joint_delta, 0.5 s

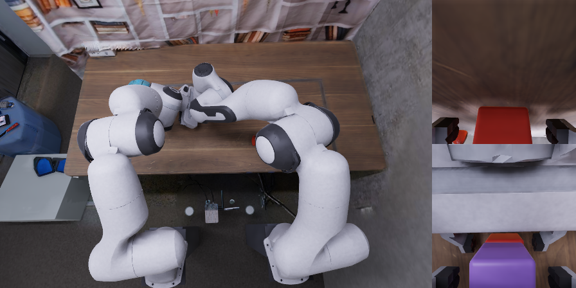R joints 10 45 20 -97 -21 138 2, 596 65 67, 0 0 -100, 99 -11 0, 78. L joints 7 49 -13 -102 -59 127 5, 598 83 19, -8 -79 -60, 100 -9 0, 78. Camera 68 27 1041, 33 0 -94, -3 -100 -1

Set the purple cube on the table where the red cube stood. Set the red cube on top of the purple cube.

R500500500500500500500422 L500500500500500499500422
